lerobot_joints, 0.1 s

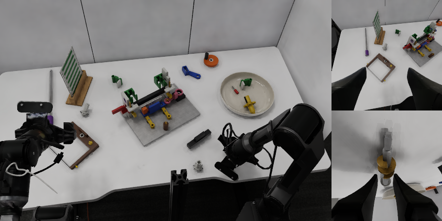R joints 45 93 -17 -81 34 -18, 219 -263 31, 48 -27 -83, 66 74 14, 28. L joints -3 37 -48 -4 58 5, 197 283 295, 71 -10 -69, -13 -99 1, 73. Camera -291 43 1039, 57 -6 -82, -10 -99 0
{"right_j1.pos": 44.9, "right_j2.pos": 92.6, "right_j3.pos": -16.8, "right_j4.pos": -81.2, "right_j5.pos": 34.0, "right_j6.pos": -18.1, "right_grip.pos": 28, "left_j1.pos": -3.2, "left_j2.pos": 37.1, "left_j3.pos": -47.5, "left_j4.pos": -4.1, "left_j5.pos": 57.8, "left_j6.pos": 5.2, "left_grip.pos": 73}

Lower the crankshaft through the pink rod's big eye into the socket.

{"right_j1.pos": 43.2, "right_j2.pos": 95.4, "right_j3.pos": -16.8, "right_j4.pos": -86.2, "right_j5.pos": 33.3, "right_j6.pos": -13.2, "right_grip.pos": 29, "left_j1.pos": -3.2, "left_j2.pos": 37.1, "left_j3.pos": -47.5, "left_j4.pos": -4.1, "left_j5.pos": 57.8, "left_j6.pos": 5.2, "left_grip.pos": 72}
